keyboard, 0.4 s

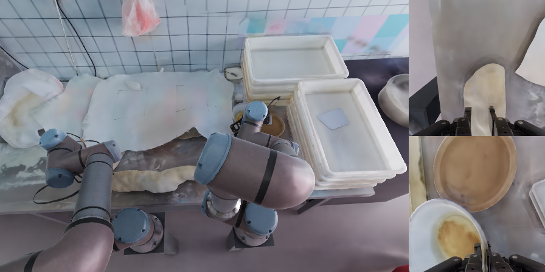R 189 951 610, 2 92 39, -6 39 -92, 7. L -423 933 343, 28 96 -7, -2 8 100, 25. Camera 1041, -1 86 50, 100 1 0

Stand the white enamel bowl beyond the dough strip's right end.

R> d2 r10 s1 x7 L> x1
